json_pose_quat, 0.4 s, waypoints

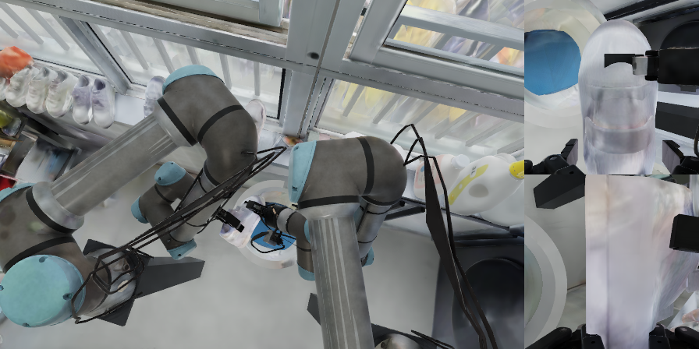R 309 89 69, 16 72 -67, 9 67 74, 41. L 228 120 90, -25 -66 -71, -17 -70 70, 87. Camera 155 3 1097, 26 7 -96, 27 -96 0
{"right": {"position": [0.309, 0.089, 0.069], "rotation": [0.057, 0.072, 0.912, 0.400], "gripper": 0.041}, "left": {"position": [0.228, 0.120, 0.090], "rotation": [0.369, 0.917, -0.125, -0.084], "gripper": 0.087}}

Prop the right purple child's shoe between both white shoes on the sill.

{"right": {"gripper": 0.001}, "left": {"position": [0.228, 0.120, 0.089], "rotation": [0.369, 0.917, -0.124, -0.085], "gripper": 0.084}}
